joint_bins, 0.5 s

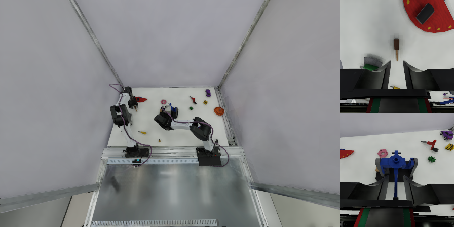R joints 63 115 75 -6 66 43, 336 32 117, 94 -17 -30, -17 -98 1, 45. L joints 9 124 101 -51 -5 -14, 444 383 60, 25 12 -96, 41 -91 0, 37. Camera -146 2 970, 49 1 -87, -1 -100 -2

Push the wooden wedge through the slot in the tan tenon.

128 128 128 128 128 128 133 128 133 126 135 127 128 105
